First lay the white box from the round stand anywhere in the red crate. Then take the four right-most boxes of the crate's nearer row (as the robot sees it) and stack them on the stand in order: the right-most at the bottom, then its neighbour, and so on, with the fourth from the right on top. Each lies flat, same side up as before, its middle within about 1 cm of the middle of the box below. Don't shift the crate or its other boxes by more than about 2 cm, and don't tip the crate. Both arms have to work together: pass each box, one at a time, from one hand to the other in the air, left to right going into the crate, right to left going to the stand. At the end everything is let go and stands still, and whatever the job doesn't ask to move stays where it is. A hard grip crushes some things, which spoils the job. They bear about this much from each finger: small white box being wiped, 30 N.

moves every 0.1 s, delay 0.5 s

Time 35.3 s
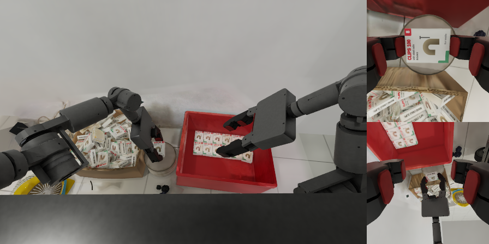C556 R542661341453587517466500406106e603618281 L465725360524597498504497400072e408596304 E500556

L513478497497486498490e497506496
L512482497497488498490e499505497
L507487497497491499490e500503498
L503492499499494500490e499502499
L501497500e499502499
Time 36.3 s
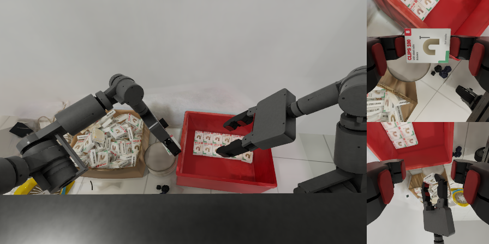C556 R542661341453587517466500406106e603618281 L483703356532595500549484414072e407601301 E500556

L509500498499495499490e505503497
L517500496497490499490e510505495
L524498495496486498490e515507492
L529497494496482497490e517510489
L531496493495480497490e518511487
L532495493495479497490e520510487
L531493494495478496490e519509486
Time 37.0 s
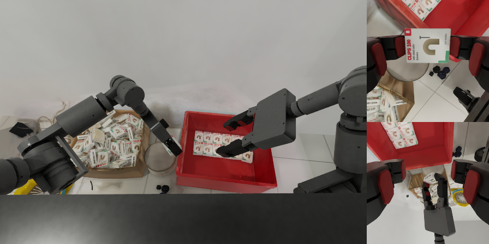C556 R542661341453587517466500406106e603618281 L484704356532595500554482417072e408602300 E500556

L528492494495480496490e518508487
L523493496495482497490e517505489
L518494497496486497490e513503492
L511496499498492498490e507502495
L504499499e503500499
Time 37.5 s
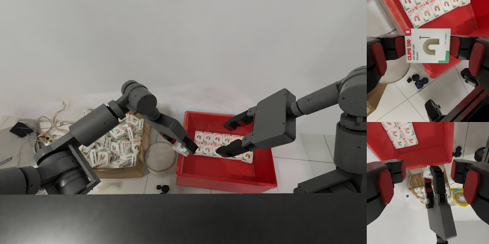C556 R542661341453587517466500406106e603618281 L500701353536593505577473442071e417606295 E500556

hold
hold
hold
hold
R496504501e499501499
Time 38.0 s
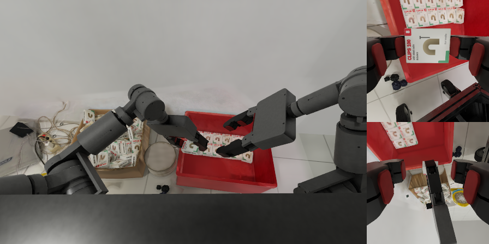C556 R542661341453587517466500406106e603618281 L509698351540591508587465465071e423608290 E500556

R484512506499500501500e496503497
R470522511498500502500e492504495
R460532514498500503500e489505492
R455542515e487506489
R456549514e486506489
R460550512e486506489
R467547509501500499500e487505490
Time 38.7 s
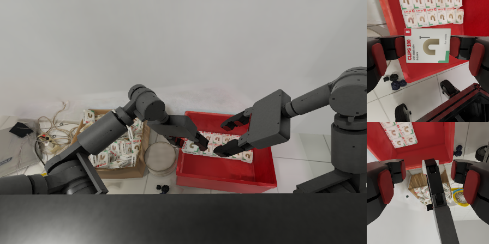C556 R538664343453587516466499406106e602619280 L510698351540591508587465465071e423608290 E500556

R475537505502500499500e490504491
R485523502e494503494
R495510501e498501498
R499502501
hold
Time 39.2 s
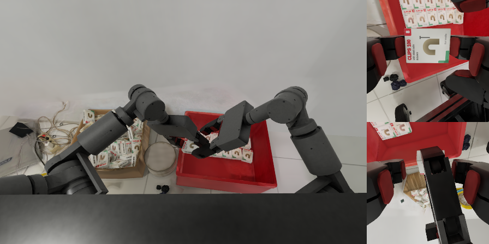C556 R517687350451586515466497406106e596621276 L510698351540591508587465465071e423608290 E500556

hold
hold
R500500500500500499493
R500500500500500499493
R499500500500500500487
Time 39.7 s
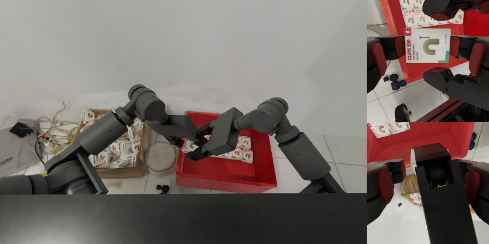C556 R512695350451586516466498406106e593622274 L510698351540591508587465465071e423608290 E500556

R501501500500500500487
R501501500500500500487
R500500500500500500487
R500500500500500500487
R500501500500500500487
R500501500500500500487
R500500500500500500487
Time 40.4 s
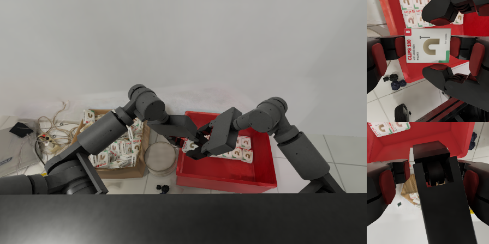C556 R511695350452586516467499406078e593622274 L510698352540591508587465465071e423608290 E500556

R500500500500500500487
R500501500500500500493
R500501500500500500493
R500500500500500500493
hold
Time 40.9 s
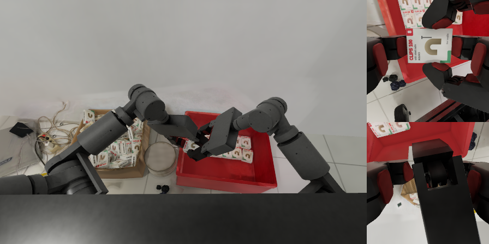C556 R511695350452586516466499406051e593622274 L510697351540591508587465465070e423608290 E500556

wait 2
L502500500500500500540
L503500500500500500540
L503499499500500500531e492495509
L502499499e488494512
L501500499500500500509
L503500499
L500494499e491493510
L496489499e485492513
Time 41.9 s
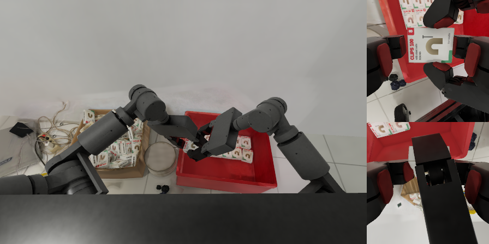C556 R511695350452586516466499406050e593622274 L510698351540591508587465465104e423608290 E500556

L494487499
L494487498
L495487498
L495487499e491493508
L495487499e490492509
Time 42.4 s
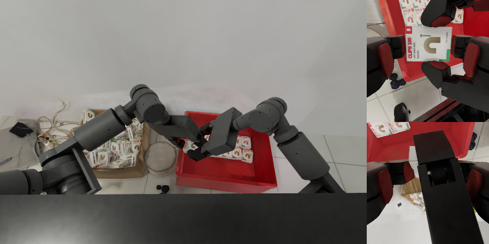C556 R511695350452586516466499406049e593622274 L510696350539592508587466465106e419606294 E500556

L495490499
L498496499
hold
hold
hold
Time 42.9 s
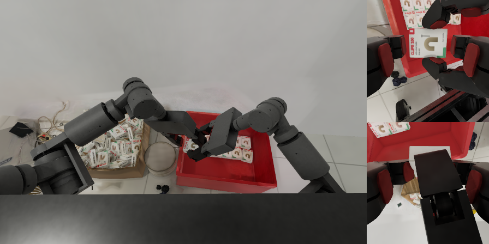C556 R511695350452586516466499406048e593622274 L508689350539592509587466465106e414604297 E500556

R501507500501499501490
R502512500501498502490
R503514500500498502490
R503515500500498502490e517502499
R502510501e516501500
R503510501501499502490 L495502501502503500500
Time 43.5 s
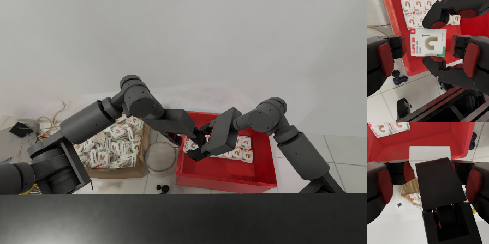C556 R511695351452586516467499406048e594622274 L507687350539591509587466465106e412603298 E500556

R503513501501499502490 L490505501504506499500e482507498
R503515500500498502490 L487507502505506498500
R503514501501498503490 L486507501505506498500
R501510500 L491505501503504499500
R502510500500499502490e509500500 L491505501503504499500
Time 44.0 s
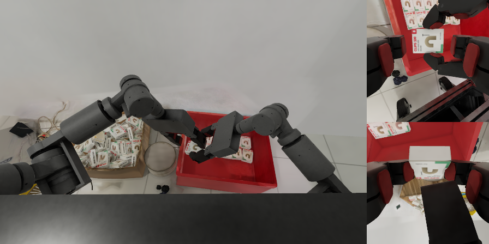C556 R513702351449585516469499405048e599623273 L506687350540591509587466464106e411604298 E500556

R503513500e510499502 L489506501505505499500e488513488
R503514502501498502490 L486507501505506499500e487516486
R503514501501498502490 L486508500505506499500
R502509500 L491505501504504499500
R502510501500499502490 L491505501504504499500
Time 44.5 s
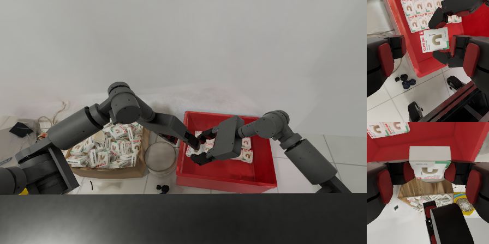C556 R514708351445582515472499404048e602624271 L501690351543590512582467454106e402608296 E500556

R502513501501498503490 L489506501504505499500
R503514501501498503490 L486507501505506499500
R503513501 L487507501505506498500e486510486
R501509500500499501490 L491505501503504499500e493509489
R501509501500499502490 L491505500503504499500
